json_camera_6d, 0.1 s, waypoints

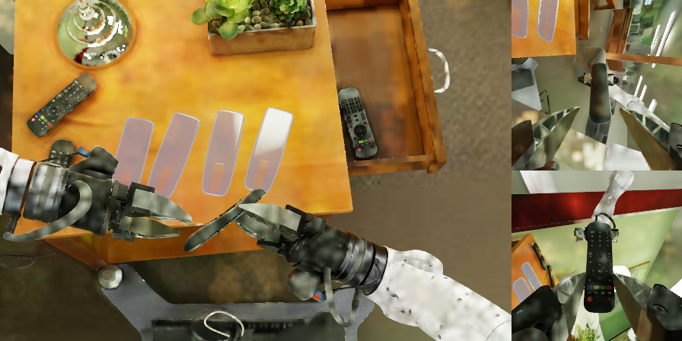R -14 55 921, -89 -41 -19, 35 -34 -87, 42. L -112 76 875, 93 25 26, 34 -37 -87, 66. Camera 1099, 0 -29 -96
{"right": {"position": [-0.014, 0.055, 0.921], "rotation": [-0.294, 0.843, -0.451, 0.350, -0.344, -0.871], "gripper": 0.042}, "left": {"position": [-0.112, 0.076, 0.875], "rotation": [0.123, -0.896, 0.426, 0.339, -0.366, -0.867], "gripper": 0.066}}

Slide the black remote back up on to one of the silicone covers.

{"right": {"position": [-0.014, 0.055, 0.920], "rotation": [-0.296, 0.842, -0.452, 0.346, -0.347, -0.872], "gripper": 0.000}, "left": {"position": [-0.092, 0.082, 0.879], "rotation": [0.126, -0.897, 0.424, 0.333, -0.364, -0.870], "gripper": 0.066}}
